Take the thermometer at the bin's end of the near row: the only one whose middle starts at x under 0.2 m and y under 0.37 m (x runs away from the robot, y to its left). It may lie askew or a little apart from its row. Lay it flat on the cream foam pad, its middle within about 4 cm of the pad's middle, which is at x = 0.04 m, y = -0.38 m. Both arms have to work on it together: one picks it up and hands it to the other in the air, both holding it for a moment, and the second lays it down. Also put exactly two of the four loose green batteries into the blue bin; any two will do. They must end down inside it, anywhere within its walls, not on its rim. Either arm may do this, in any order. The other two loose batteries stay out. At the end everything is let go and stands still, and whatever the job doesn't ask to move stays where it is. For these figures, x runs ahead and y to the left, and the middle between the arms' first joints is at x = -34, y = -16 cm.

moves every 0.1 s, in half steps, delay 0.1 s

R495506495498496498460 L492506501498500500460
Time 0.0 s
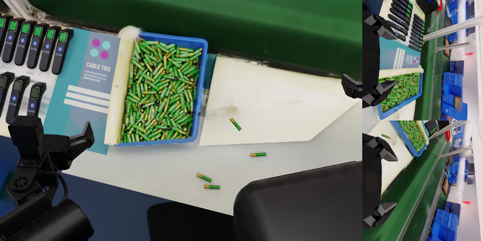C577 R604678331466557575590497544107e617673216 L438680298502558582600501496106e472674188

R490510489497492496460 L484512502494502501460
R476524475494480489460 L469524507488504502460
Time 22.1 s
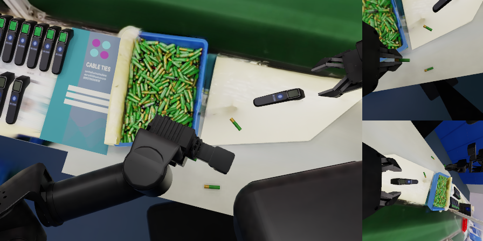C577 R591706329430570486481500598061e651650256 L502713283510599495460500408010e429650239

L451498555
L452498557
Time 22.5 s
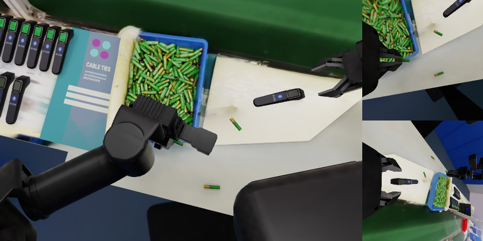C577 R591706329430570486481500598061e651650256 L493713293510599495460500408010e426646239

L451502555
L453508555
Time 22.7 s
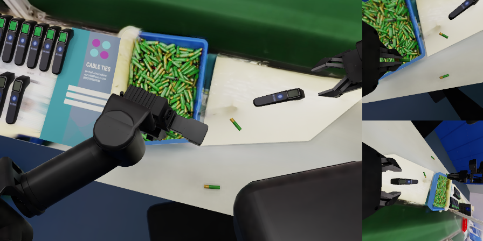C577 R591706329430570486481500598061e651650256 L489713299510599495460500408010e426644240

L453514553
L458528546
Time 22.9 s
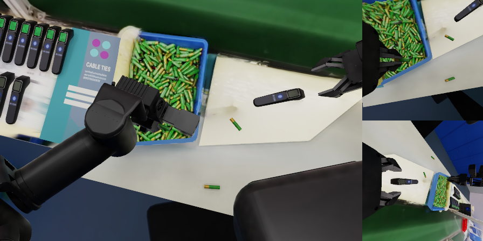C577 R591706329430570486481500598061e651650256 L484715304510599496460500408010e426643241

L464536544
L480536527
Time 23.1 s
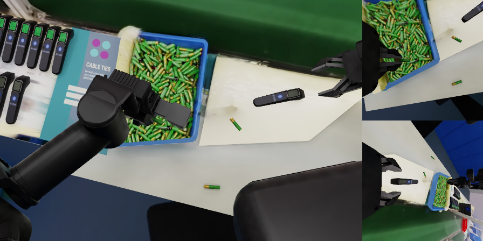C577 R591706329430570486481500598061e651650256 L480719308510599496461500408010e426643242

L492532513
L502518502498502500521
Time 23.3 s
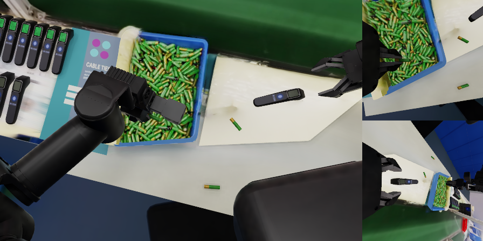C577 R591706329430570486481500598061e651650256 L479721310510599497461501408010e427644243

L502508498498502500521
L502500500500500500517
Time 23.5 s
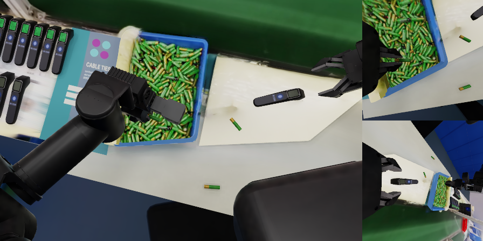C577 R591706329430570486481500598061e651650256 L479722309510599496461500408025e427644243

L502498502500500500505
L502488502
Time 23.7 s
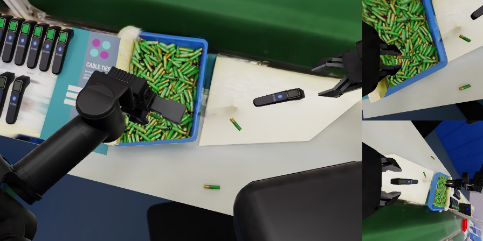C577 R591706329430570486481500598061e651650256 L479722309510599496461500408029e427644243

L502476502
L500448498502500500536
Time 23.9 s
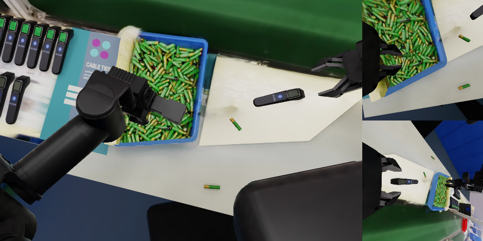C577 R591706329430570486481500598061e651650256 L479721309510599495460499408029e427643243

L495426493502500500535
L494418485502500500525
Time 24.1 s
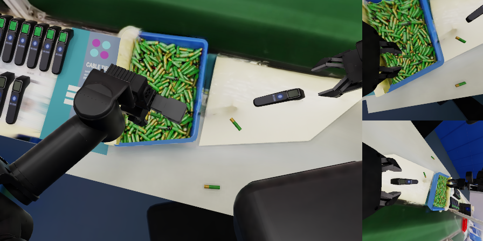C577 R591706329430570486481500598061e651650256 L479714308510599495460499408057e425641242

L491420479502500500508
L491442481
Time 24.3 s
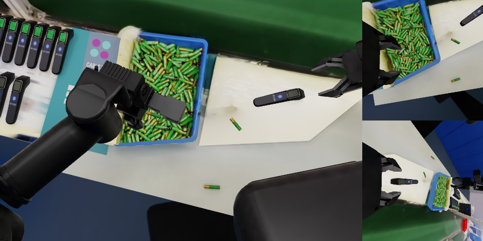C577 R591706329430570486481500598061e651650256 L478706306510599495460500408064e422639241

L492462489
L497484492
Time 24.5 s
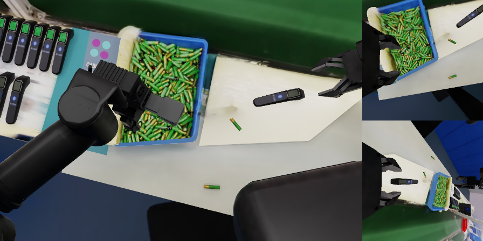C577 R591706329430570486481500598061e651650256 L478702304510599496460500408064e421637239

L500494498
hold
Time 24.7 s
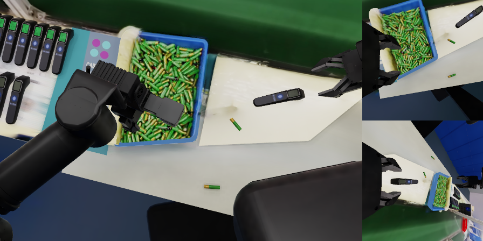C577 R591706329430570486481500598061e651650256 L478701304510599496460500408064e420637239

hold
hold
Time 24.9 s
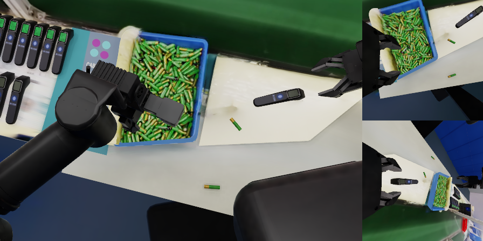C577 R591706329430570486481500598061e651650256 L478701304510599496460500408064e420637239

hold
hold
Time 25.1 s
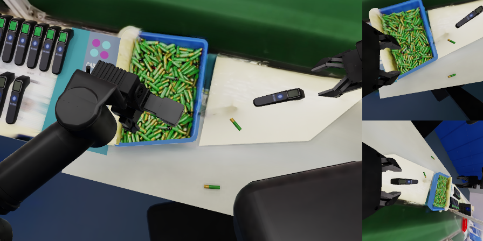C577 R591706329430570486481500598061e651650256 L478701304510599496460500408064e420637239

hold
hold
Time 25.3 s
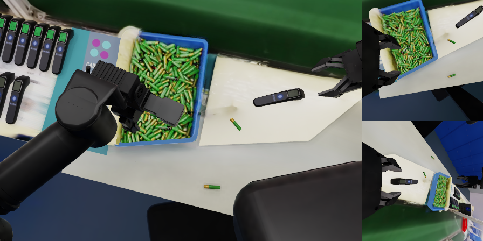C577 R591706329430570486481500598061e651650256 L478701304510599496460500408064e420637239

hold
hold
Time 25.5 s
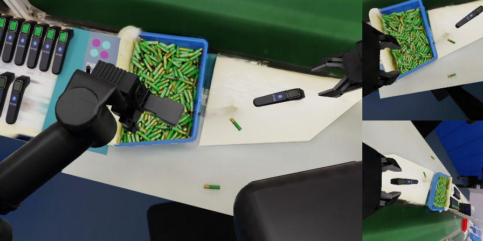C577 R591706329430570486481500598061e651650256 L478701304510599496460500408064e420637239

hold
hold
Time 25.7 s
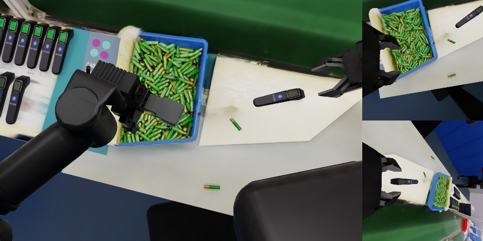C577 R591706329430570486481500598061e651650256 L478701304510599496460500408064e420637239

hold
hold
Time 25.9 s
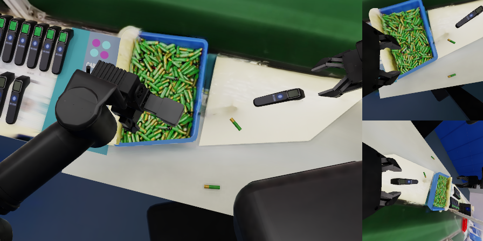C577 R591706329430570486481500598061e651650256 L478701304510599496460500408064e420637239

done
